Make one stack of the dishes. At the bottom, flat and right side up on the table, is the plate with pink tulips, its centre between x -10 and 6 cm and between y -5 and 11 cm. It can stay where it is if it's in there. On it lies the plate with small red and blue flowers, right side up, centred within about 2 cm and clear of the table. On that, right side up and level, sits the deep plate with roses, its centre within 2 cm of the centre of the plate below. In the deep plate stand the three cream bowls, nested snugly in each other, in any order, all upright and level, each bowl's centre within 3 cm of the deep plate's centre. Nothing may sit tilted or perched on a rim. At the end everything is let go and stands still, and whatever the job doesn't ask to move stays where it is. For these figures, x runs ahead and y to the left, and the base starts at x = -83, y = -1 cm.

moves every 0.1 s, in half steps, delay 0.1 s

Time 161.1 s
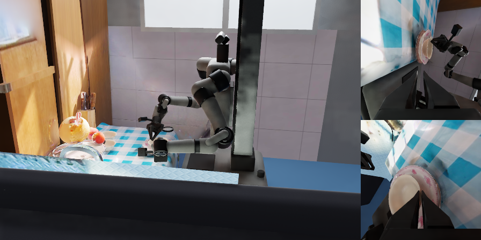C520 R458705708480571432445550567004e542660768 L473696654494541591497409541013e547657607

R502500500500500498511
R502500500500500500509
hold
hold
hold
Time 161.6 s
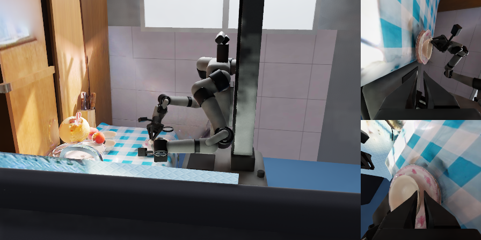C520 R458705708481571432445550567014e542659768 L473696654494541591497409541013e547657607

R493480509
R486462516
R472450528500508500500
R453446539500516502500
R444462543500528502500
R441474539499532504500
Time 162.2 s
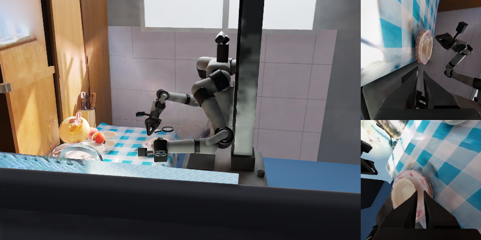C520 R450697716474571435453549573014e540660767 L473696654494541591497409541013e547657607

R463488522498522502500e493508481
R470498519498522498500e493508479
R456496533500530500500
R442490543500538502500
R447494536498536502500
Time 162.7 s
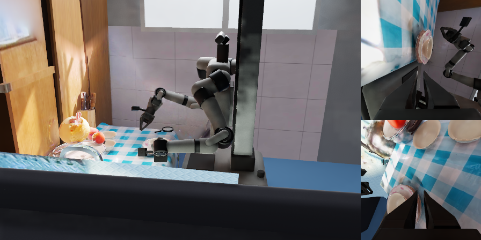C520 R438694725456570445472548583014e536663758 L473696654494541591497409541013e547657607

R446500534498536500500
R443500539500538500500
R440498533500538502500e468502450
R436498530499538504500e467496452
R435502528498536502500
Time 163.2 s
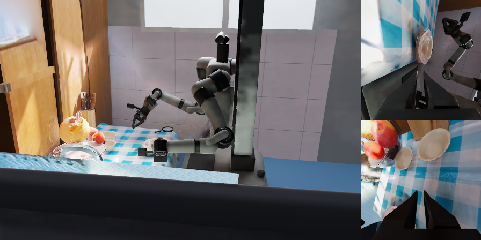C520 R423696735439570464502547588014e529665744 L473696654494541591497409541013e547657607

R430496531501536504500
R429492527501536504500
R433494528501536504500e449478433
R456494515499522504500e463482443
R462490504497518505500
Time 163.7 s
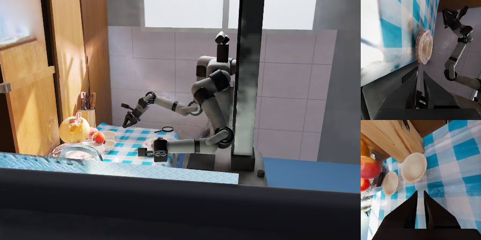C520 R410698743431570482524546586014e521663733 L473696654494541591497409541013e547657607

R461492508498518502500
R464496514500518500500
R467490511500516502500e470474464
R479490507500510502500e478480463
R481490497498506502500
